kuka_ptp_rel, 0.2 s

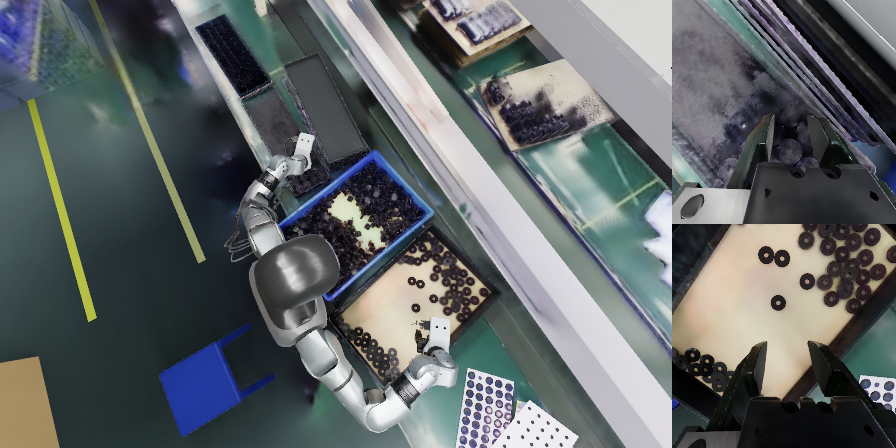R joints -29 -68 5 -4 8 48 75, 270 -264 90, 24 32 -92, 78 -62 -1, 45. L joints -6 54 32 8 -81 54 41, 230 430 35, 43 44 -79, 72 -70 1, 36. Camera 79 -69 984, 12 24 -96, 88 -47 0

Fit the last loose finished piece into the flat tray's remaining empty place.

R: GRIP(46.0)
L: PTP_REL {A1 -0.68, A2 0.69, A3 0.48, A4 0.31, A5 -0.76, A6 0.98, A7 0.64}
L: GRIP(41.6)
